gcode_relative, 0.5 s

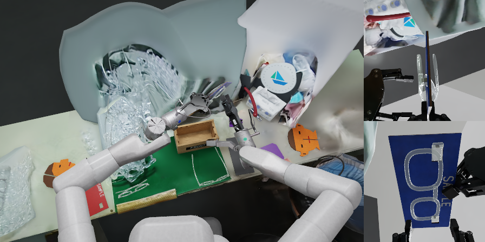R 575 -209 278, 87 35 35, -48 44 76, 58. L 584 -145 286, 56 -81 -17, 83 52 21, 3. Camera 73 -12 1133, 44 -2 -90, -6 -100 -1

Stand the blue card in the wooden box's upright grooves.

T1 G91 G1 X-21.9 Y-3.4 Z9.0 A0.0 B0.0 C0.0 S57.8
T2 G91 G1 X-2.1 Y4.3 Z-4.0 A1.9 B1.6 C-0.9 S0.0
